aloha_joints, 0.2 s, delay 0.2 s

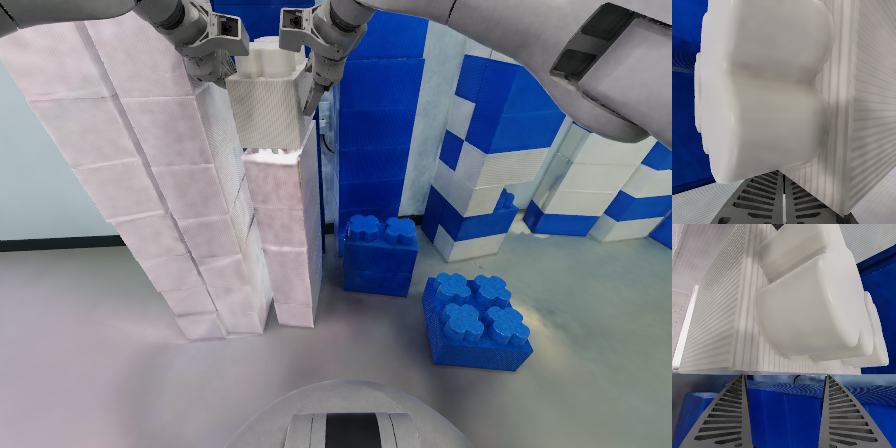R joints 48 -15 -76 -78 6 -52 49, 762 94 897, 71 34 -62, 66 -4 75, 100. L joints -55 59 87 -98 -3 36 -53, 774 265 907, 80 -9 -59, -60 0 -80, 0. Base. Camera 45 26 1052, 78 0 -62, 0 -100 0
[-0.963, 1.034, 1.518, -1.713, -0.050, 0.624, -0.917, 0.00, 0.838, -0.270, -1.324, -1.364, 0.106, -0.911, 0.858, 0.83, 0.000, 0.000, 0.000]

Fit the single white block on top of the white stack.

[-0.932, 1.050, 1.523, -1.741, -0.053, 0.632, -0.881, 0.00, 0.802, -0.283, -1.325, -1.399, 0.103, -0.921, 0.828, 0.83, 0.000, 0.000, 0.001]
